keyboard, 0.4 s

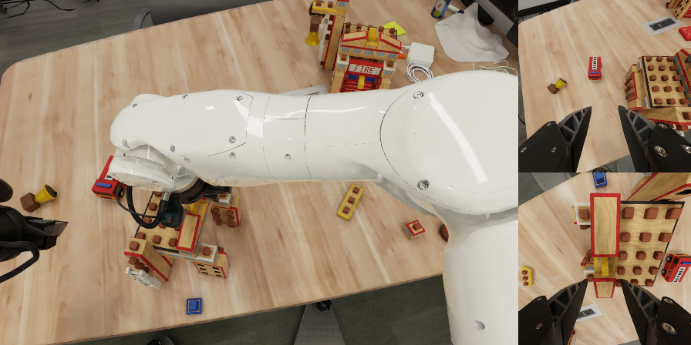R -112 548 289, 5 97 24, -98 0 19, 49. L -361 520 206, 9 86 50, 98 0 -18, 41. Camera 744, 0 86 51, 100 0 0

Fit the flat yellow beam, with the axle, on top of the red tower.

R> d70 r23 w4 k4 e15 j10
